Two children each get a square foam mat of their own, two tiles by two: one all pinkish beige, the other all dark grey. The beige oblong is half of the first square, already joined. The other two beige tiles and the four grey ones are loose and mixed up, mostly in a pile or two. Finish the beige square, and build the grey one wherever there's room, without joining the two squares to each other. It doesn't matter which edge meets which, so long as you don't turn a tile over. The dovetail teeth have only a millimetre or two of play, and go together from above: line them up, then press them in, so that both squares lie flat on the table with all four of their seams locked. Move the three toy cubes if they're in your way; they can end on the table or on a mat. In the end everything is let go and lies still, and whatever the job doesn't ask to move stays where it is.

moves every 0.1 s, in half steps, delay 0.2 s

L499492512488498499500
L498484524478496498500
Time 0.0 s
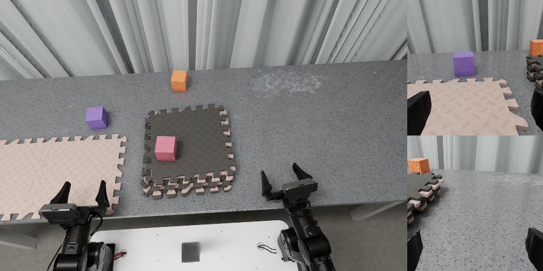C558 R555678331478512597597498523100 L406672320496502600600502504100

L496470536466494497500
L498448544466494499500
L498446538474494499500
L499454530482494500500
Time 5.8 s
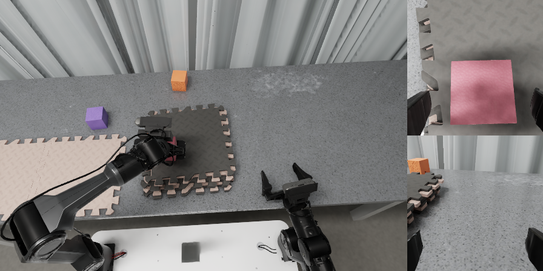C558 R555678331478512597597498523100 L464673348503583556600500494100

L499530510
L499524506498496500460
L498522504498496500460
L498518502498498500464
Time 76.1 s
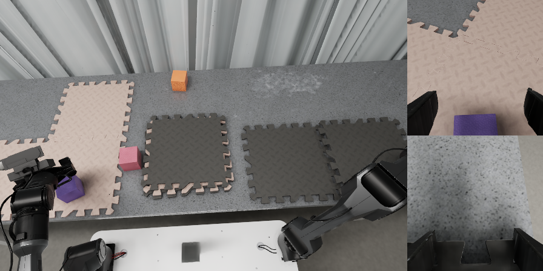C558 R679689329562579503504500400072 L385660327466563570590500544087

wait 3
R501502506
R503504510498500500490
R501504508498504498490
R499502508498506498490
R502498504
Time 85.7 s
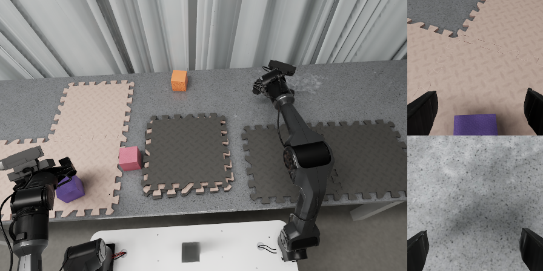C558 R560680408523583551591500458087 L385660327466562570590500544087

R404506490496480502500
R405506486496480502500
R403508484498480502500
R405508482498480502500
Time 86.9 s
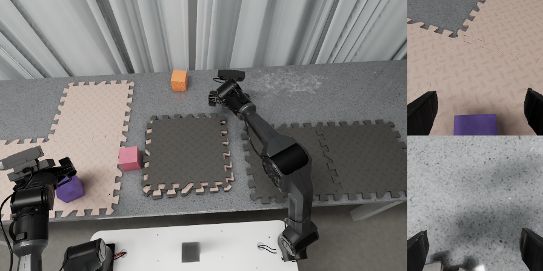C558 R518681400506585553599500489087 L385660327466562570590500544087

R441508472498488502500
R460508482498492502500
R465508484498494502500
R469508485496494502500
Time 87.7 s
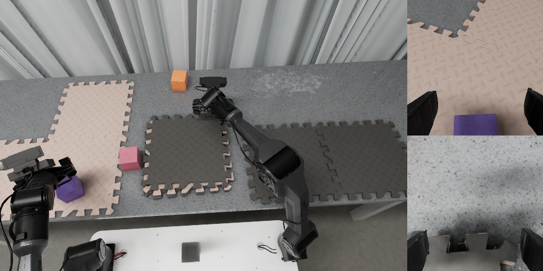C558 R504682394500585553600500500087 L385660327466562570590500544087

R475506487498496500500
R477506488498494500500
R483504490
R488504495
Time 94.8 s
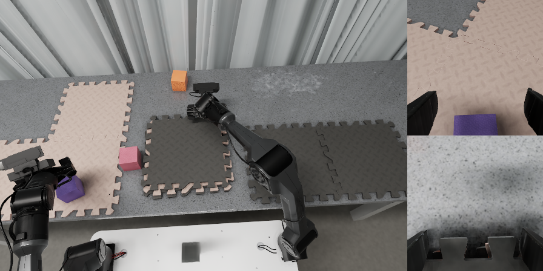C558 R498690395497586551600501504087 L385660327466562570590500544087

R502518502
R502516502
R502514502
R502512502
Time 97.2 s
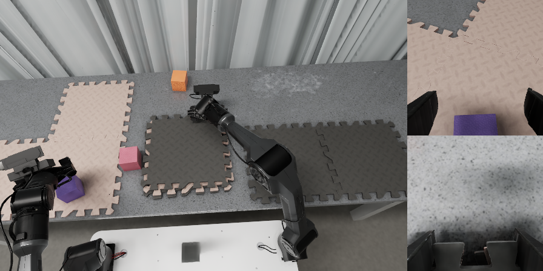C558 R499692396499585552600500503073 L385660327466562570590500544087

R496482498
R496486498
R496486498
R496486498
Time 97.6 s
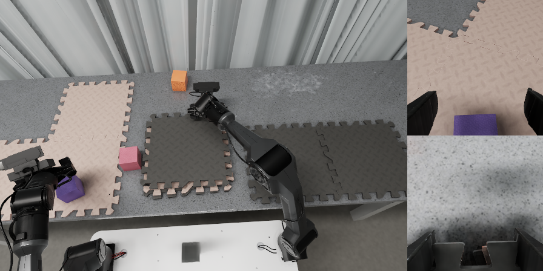C558 R499690396499585552600499503073 L385660327466562570590500544087

R498488498
R498490500
R500492500
R500494500
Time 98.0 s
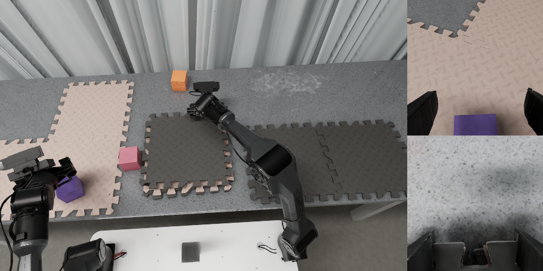C558 R499689395498586552600500504073 L385660327466562570590500544087

R500496500
hold
hold
hold
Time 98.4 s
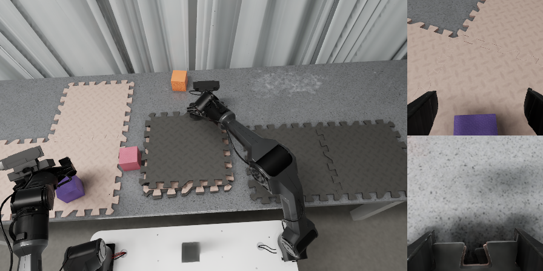C558 R498688395498585552600500504073 L385660327466562570590500544087

R513498507
R527496515500502500490
R550492527500506500490
R567490535500508500490
R577490538500508500490
R579488536500506500490
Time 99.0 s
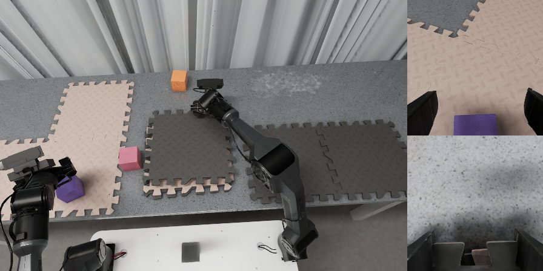C558 R503687398499586552600500502073 L385660327466562570590500544087

R579490534500506500490
R577492532502506500490
R577496530502506502490
R578498528502506502490
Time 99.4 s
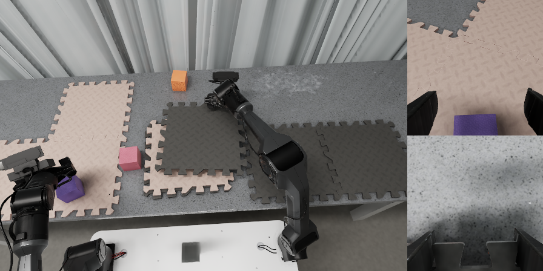C558 R517685403502586551600500497073 L385660327466562570590500544087

R578504526500506502490
R578506524500506500490
R578506522
R578506520502504502490
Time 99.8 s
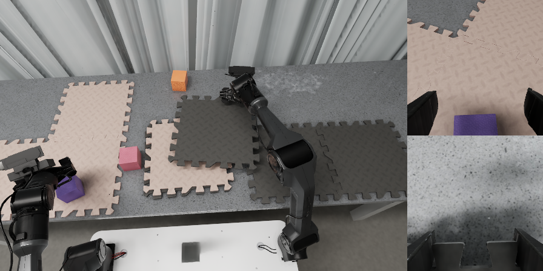C558 R531683408504586551600500492073 L385660327466562570590500544087

R579508518502506502490
R579508516502506502490
R577508514502506502490
R577510512502506502490
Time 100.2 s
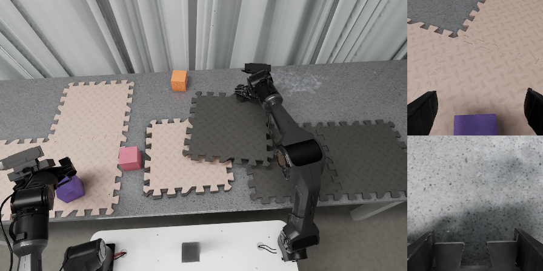C558 R545683410507586551599499488073 L385660327466562570590500544087

R577510510502506502490
R580510508
R580510506502506502490
R578510504502506502490
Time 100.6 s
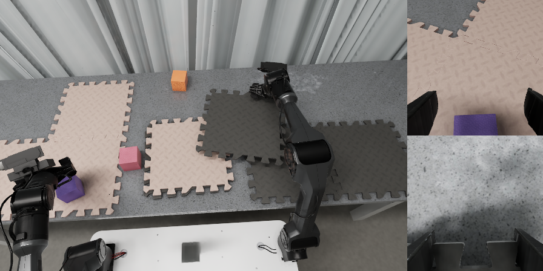C558 R559684412509586550599499484073 L385660327466562570590500544087

R576510502502506504490
R576510500502506504490
R577512498504506504490
R577514496504506502490
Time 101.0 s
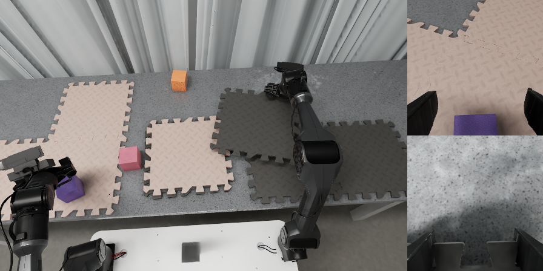C558 R575684411511586549598499480073 L385660327466562570590500544087

R577514494504506502490
R575514493504506504490
R575514491504506504490
R573516489504506504490
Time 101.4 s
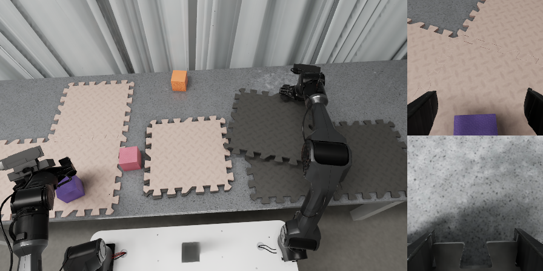C558 R587685409514586549597498476073 L385660327466562570590500544087

R574518487504506504490
R574518485504508504490
R547514493506506505490
R541516492506504505490
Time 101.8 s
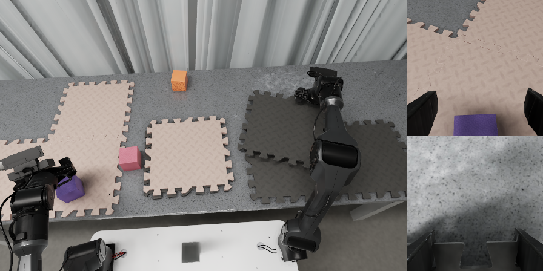C558 R603687405516586548596498472073 L385660327466562570590500544087

R535516493506504505490
R537516494506504505490
R524512498506504505490
R520512500506504505490
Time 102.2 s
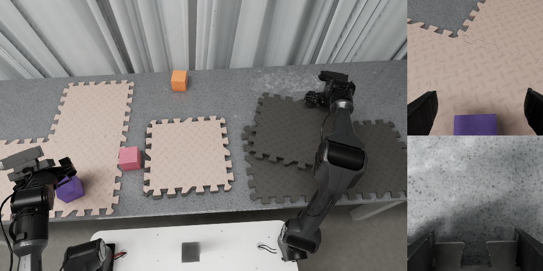C558 R610688403517586548595498470073 L385660327466562570590500544087

R516512500506504505490
R516512500504504504490
R514512499504502504490
R512512501506502505490
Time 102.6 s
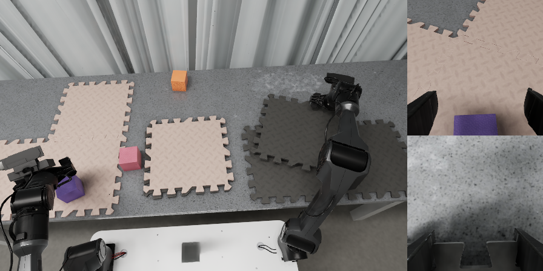C558 R614689401518586547595498469073 L385660327466562570590500544087

R510512503506502505490
R510512503505504507490
R508510503505504507490
R504510504505504507490
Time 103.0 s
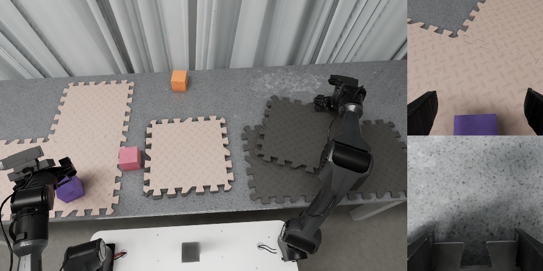C558 R618690399518586547595497468073 L385660327466562570590500544087

R499510508506502505490
R495510510506502505490
R495510510506502505490
R495510510506502505490
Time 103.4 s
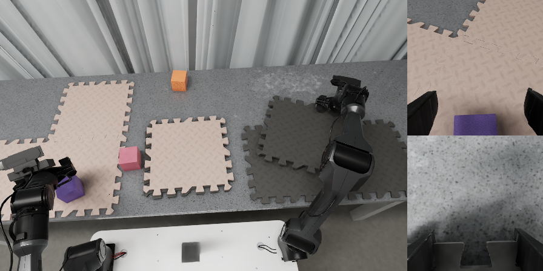C558 R619690399518586547595498468073 L385660327466562570590500544087

R493508509506502505490
R495506508504502504490
R495504506
R498504504
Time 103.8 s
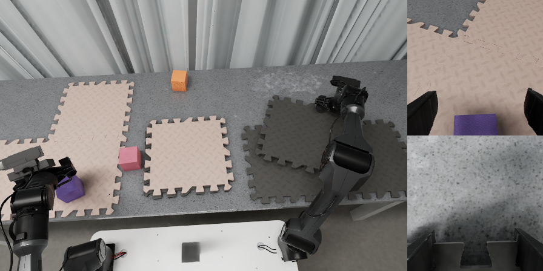C558 R618690399518586548594499467073 L385660327466562570590500544087

R500504502
R500504502
R500504502
hold
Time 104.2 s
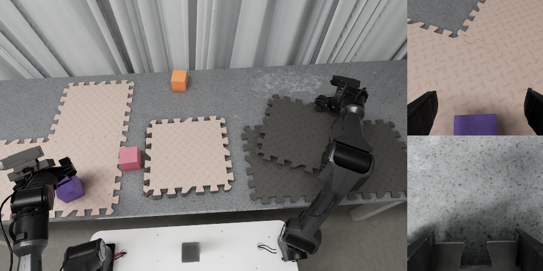C558 R618690400517585549594500467073 L385660327466562570590500544087

hold
hold
hold
hold
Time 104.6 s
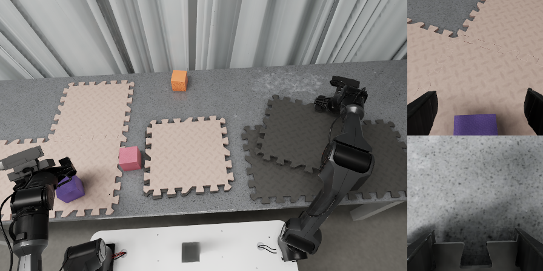C558 R618691400517586549594500467073 L385660327466562570590500544087

R500504502
R500510504
R501516506
R501522506502500502490
R500522504 L506498505
R498520502 L511498509498502498500
R500514498500500500516 L515496512496504498500
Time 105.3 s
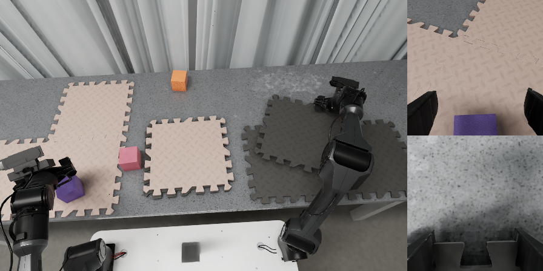C558 R618693401517585549594501466073 L385660327466562570590500544087

R500508498500498500516 L515498512494504497500
R500506496500498500511 L521500514492504497500
R500506496 L527502515492504497500
R503490494 L528504517492504497500
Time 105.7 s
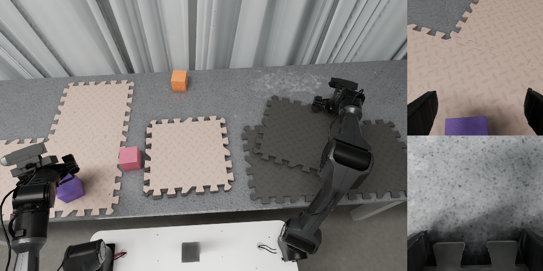C558 R618695401516585550594502466087 L388659330469564571591499541087

R501474494 L528504517492504499500
R490458483 L529506515490506499500
R479442472 L529508513490506499500
R466436460 L529510511490504499500
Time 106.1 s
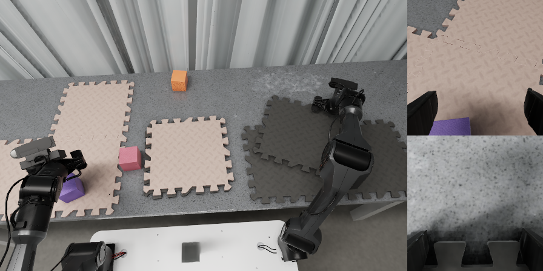C558 R618694401516586549594502467087 L394659333473566570593498537087

R453446449 L529510509490504499500
R448462440498500498500 L529510509490504501500
R444472438 L527512507490504501500
R446478436 L528514505490504501505
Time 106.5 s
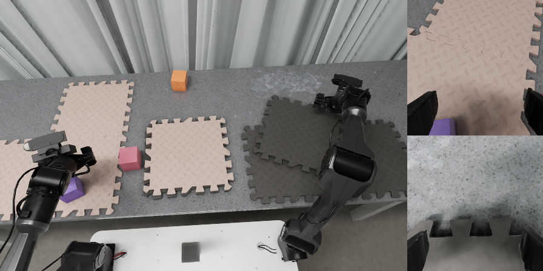C558 R614684395517584552594502466087 L400661336478570568594498533087

R448480437500498498500 L526514505490502501505
R448486435 L526512503490502501500
R450492437 L526512503490502503500
R452496439 L526514501490504503500
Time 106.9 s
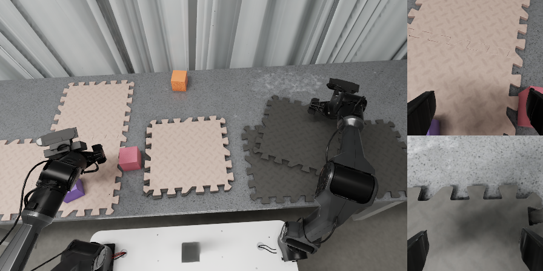C558 R604678383517584552594502466087 L407663339482573566596497529091

R454500437 L524514498490502503500
R456506435498500498500 L522514498492502503500
R456510435 L522514496492502503500
R458514434498500498500 L522514496491502505500
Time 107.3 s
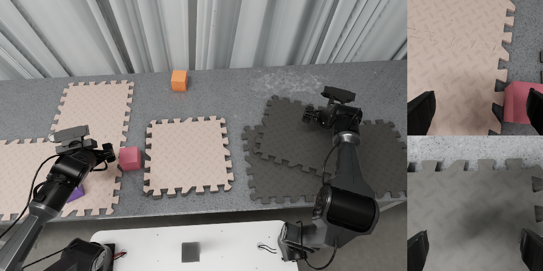C558 R597675374517583554594503466087 L413665340486575564597497525091

R460516434 L523516494489502505500
R462520434 L521516494489502505505
R464522434494498495500 L519516494491502505505
R467530432492498495500 L519518492491502505500
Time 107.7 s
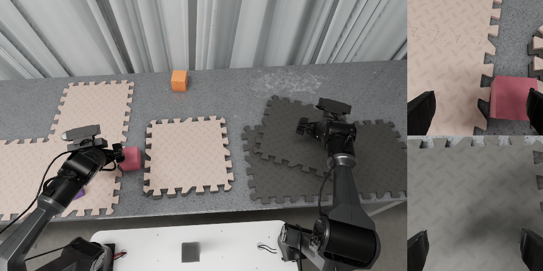C558 R588673361518580557594503466087 L420667341489578562598497521093

R469536429492498497500 L519518490491502505500
R471542429490500497500 L517518490491502505500
R473546431490500497500 L517518490491500505500
R478550438490500497500 L515516489493500505500
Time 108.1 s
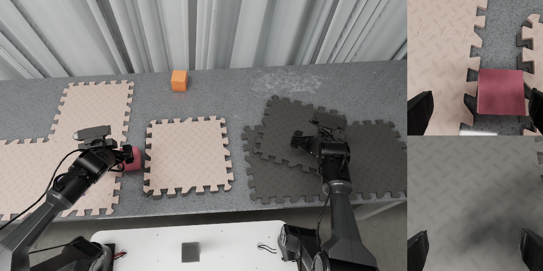C558 R583674350518579559594504467087 L425670341492580560598497518095

R483550446488500495500 L511514491493500505500
R488546457488500495500 L503512490495500506500
R497538474486500495500 L495506491497498506500
R502536480486502495500 L495504491497498506500
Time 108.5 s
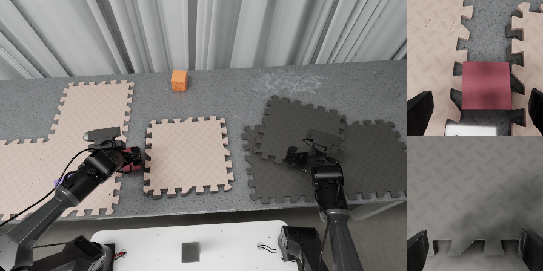C558 R577678340517578561594505467087 L430673341493582557599497515095

R504536482487500493500 L493506491497498506500
R504538480487500493500 L493506491497498506500
R504538482485500492500 L491504491497498506500
R505536486485500492500 L491506491497498508500
